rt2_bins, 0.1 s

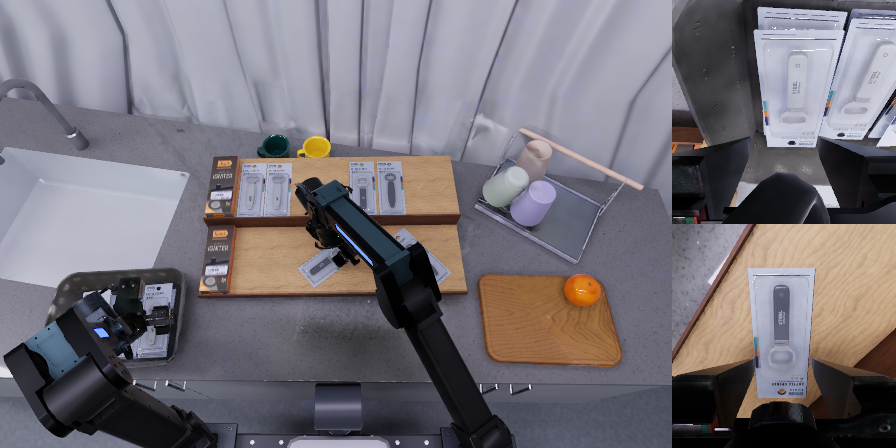R 428 21 89, 4 -3 -100, 77 64 1, 57. L 259 431 89, 49 5 -87, -11 99 0, 57. Camera -5 -6 1035, 47 2 -88, 1 -100 -1

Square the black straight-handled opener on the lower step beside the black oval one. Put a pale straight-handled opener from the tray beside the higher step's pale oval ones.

0 128 128 128 128 128 128 84 126 129 127 128 128 129 85
